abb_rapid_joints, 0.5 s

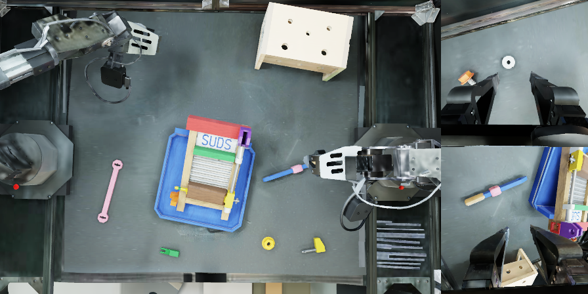R joints 1 -37 51 -1 53 -93, 5 -224 158, 1 38 -92, -8 92 38, 32. L joints 42 6 24 15 45 136, 304 184 94, 31 -8 -95, -25 -97 0, 43. Camera -4 -1 859, 5 -2 -100, 1 -100 2
T_ROB_R: MoveAbsJ [0.9,-37.3,50.7,-1.0,52.8,-92.5], vmax, fine, tool0;
T_ROB_R: g_MoveTo 32.3;
T_ROB_L: MoveAbsJ [41.9,6.0,23.8,14.5,44.9,136.5], vmax, fine, tool0;
T_ROB_L: g_MoveTo 43.3;

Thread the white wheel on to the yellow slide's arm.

T_ROB_R: g_MoveTo 31.4;
T_ROB_L: MoveAbsJ [44.0,9.8,22.4,13.4,45.0,135.4], vmax, fine, tool0;
T_ROB_L: g_MoveTo 42.6;
